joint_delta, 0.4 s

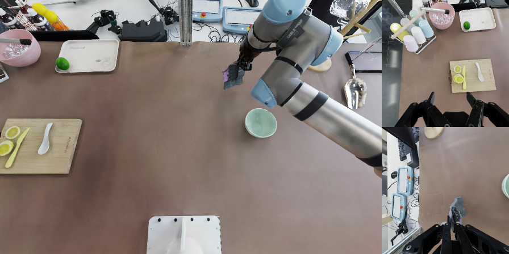R joints 51 -48 79 -75 107 143, 706 -230 170, 34 1 -94, -94 -2 -34, 9. L joints -96 -72 -111 -94 -136 4, 383 831 287, 14 1 -99, -7 -100 -2, 87. Camera 227 -18 689, 35 -1 -94, -1 -100 1

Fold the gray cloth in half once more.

R460431624453472528491 L500500500500500500499
